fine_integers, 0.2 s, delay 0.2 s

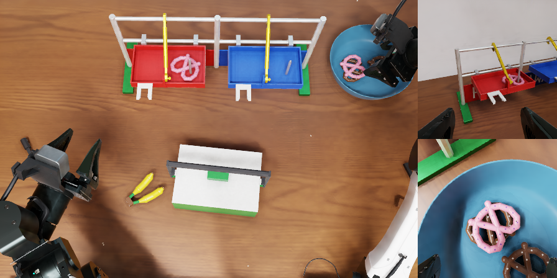R 507 -341 93, 33 44 -84, 82 -57 2, 78. L 256 255 239, 93 -36 -3, -36 -93 0, 51. Camera 28 32 901, 33 1 -94, 1 -100 -1
50739,-34140,9273,-24733,-12988,-7513,7786,25647,25536,23916,20563,-3761,19886,5094

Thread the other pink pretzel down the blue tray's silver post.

51301,-33810,7346,-24399,-12816,-7525,7816,25658,25508,23919,20559,-3768,19888,5140
